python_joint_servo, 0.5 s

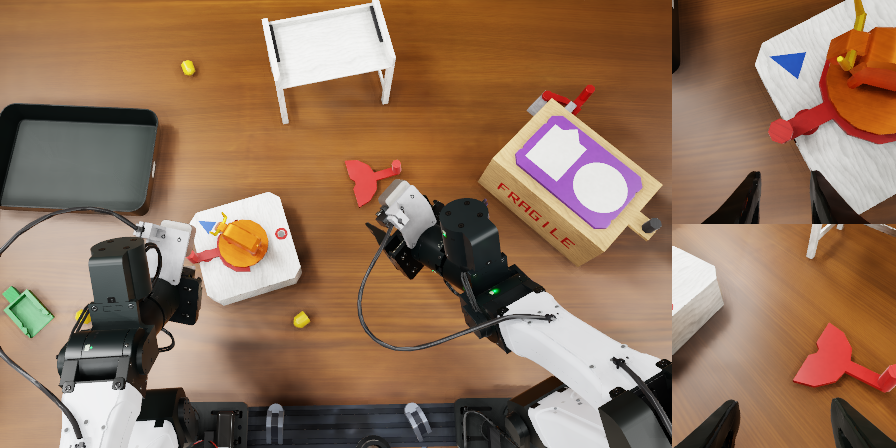R joints 27 77 23 21 -14 -15, 293 -51 104, 60 59 -54, 73 -68 8, 47. L joints 4 43 25 -38 6 13, 214 242 103, 57 -8 -82, -20 -98 -4, 26. Camera 29 22 903, 30 0 -95, -1 -100 0
right.servo_j([0.464, 1.342, 0.402, 0.365, -0.248, -0.269])
right.gripper.move(0.047)
left.servo_j([0.078, 0.752, 0.442, -0.656, 0.108, 0.231])
left.gripper.move(0.026)

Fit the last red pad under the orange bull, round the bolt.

right.servo_j([0.214, 1.456, 0.432, 0.404, -0.425, -0.439])
right.gripper.move(0.048)
